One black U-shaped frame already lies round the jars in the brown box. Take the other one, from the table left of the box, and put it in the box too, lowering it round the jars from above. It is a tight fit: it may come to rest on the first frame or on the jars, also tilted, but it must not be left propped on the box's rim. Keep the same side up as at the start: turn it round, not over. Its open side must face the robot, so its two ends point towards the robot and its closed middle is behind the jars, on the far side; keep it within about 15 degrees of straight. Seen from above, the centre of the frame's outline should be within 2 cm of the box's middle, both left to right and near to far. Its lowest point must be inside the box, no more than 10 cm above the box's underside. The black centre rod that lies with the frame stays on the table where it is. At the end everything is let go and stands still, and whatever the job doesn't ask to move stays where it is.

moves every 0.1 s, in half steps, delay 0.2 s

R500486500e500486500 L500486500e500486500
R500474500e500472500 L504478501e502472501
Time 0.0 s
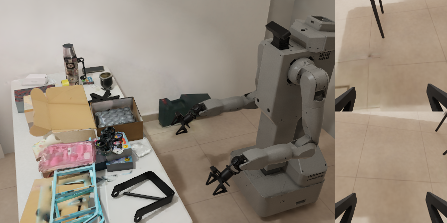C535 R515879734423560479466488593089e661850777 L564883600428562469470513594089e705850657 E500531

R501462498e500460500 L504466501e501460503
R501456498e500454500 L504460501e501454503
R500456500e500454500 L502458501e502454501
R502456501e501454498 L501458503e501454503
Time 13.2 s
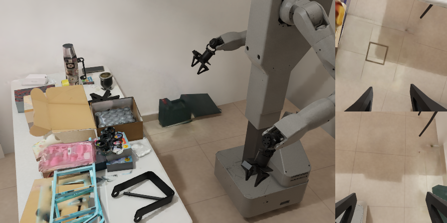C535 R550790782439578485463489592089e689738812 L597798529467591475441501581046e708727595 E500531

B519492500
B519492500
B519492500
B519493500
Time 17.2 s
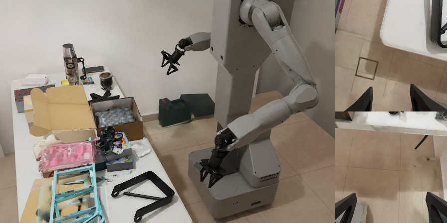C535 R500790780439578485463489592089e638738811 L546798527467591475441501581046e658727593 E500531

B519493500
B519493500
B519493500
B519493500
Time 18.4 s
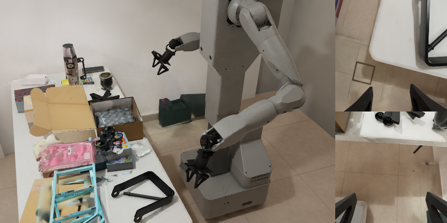C535 R485790780439578485463489592089e623738810 L531798527467591475441501581046e642727593 E500531

B519493500
B519493500
B519493500
B519492500
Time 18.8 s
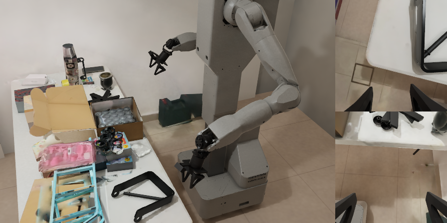C535 R480790779439578485463489592089e618738810 L526798527467591475441501581046e637727592 E500531

B519492500
B519492500
B519493500
B519493500
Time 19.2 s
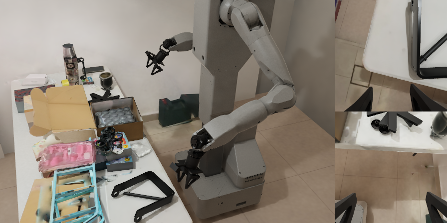C535 R474790779439578485463489592089e613738810 L521798526467591475441501581046e632727592 E500531

B518493500
B518493500
B518493500
B519493500
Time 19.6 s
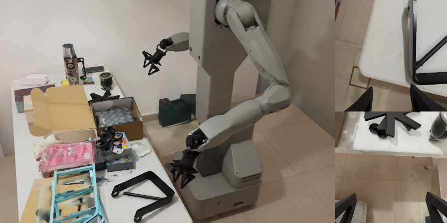C535 R469790779439578485463489592089e608738810 L516798526467591475441501581046e627727592 E500531

B519492500
B519492500
B519492500
B519493500
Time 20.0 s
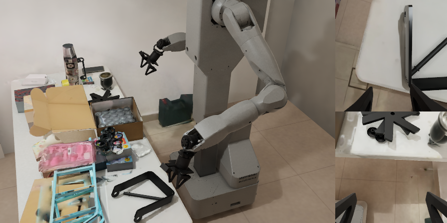C535 R464790779439578485463489592089e603738809 L511798526467591475441501581046e622727592 E500531

B519493500
B519493500
B519493500
B519493500
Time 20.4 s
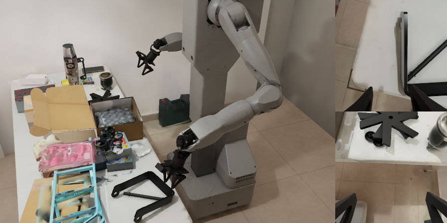C535 R459790779439578485463489592089e598738809 L506798526467591475441501581046e617727592 E500531

B519493500
B519492500
B519492500
B519492500
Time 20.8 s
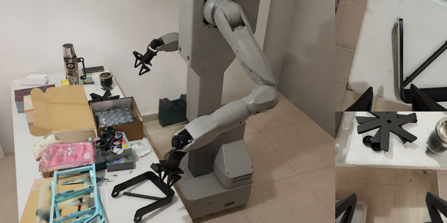C535 R454790779439578485463489592089e593738809 L501798526467591475441501581046e612727591 E500531

B519493500
B519493500
B519493500
B514494500
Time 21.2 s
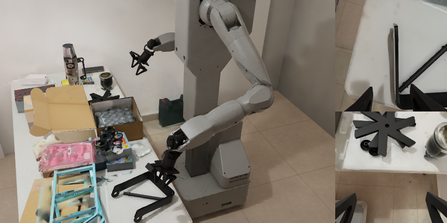C535 R449790778439578485463489592089e588738809 L496798526467591475441501581046e607727591 E500531

B509496500
L500496500 B505497500
hold
hold
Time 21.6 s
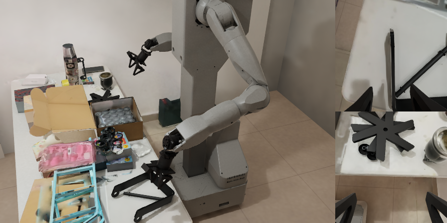C535 R445790778439578485463489592089e584738809 L492798526467591475441501581046e603727591 E500531

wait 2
L501510503
L502522505
L507548511e501480485
L510566514e498480482
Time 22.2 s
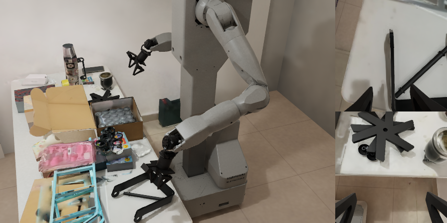C535 R445790778439578485463489592089e584738809 L492799526467591475441501581046e603727591 E500531

L511550506
L510540491498498499500
L504552499e485498495
L502554507e484496492
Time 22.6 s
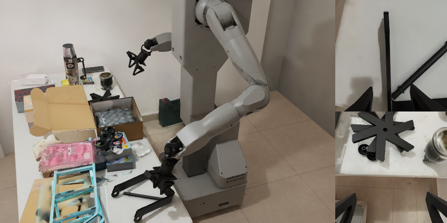C535 R445790778439578485463489592089e584738809 L495812530468592476441500581046e603726590 E500531

L503550510
L499536496
L496528492
L492516497
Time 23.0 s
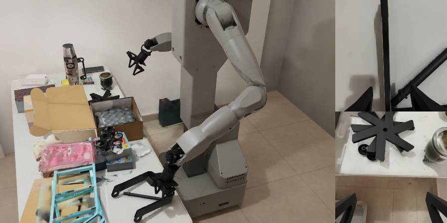C535 R445790778439578485463489592089e584738809 L496824532468592477441500581046e601727590 E500531

L496516501
L496516501e488494492
L495514496e487492489
L496508494
